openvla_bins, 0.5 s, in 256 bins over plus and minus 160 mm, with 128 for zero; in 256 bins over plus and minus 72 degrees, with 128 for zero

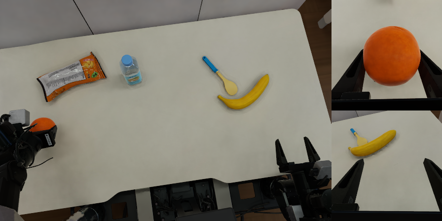R 377 96 728, -11 -92 37, 98 -5 17, 91. L -382 60 763, -9 -38 92, 99 -16 3, 68. Camera 840, 0 -20 -98

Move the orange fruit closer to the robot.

127 68 140 79 98 164 188 231 127 130 128 128 128 73
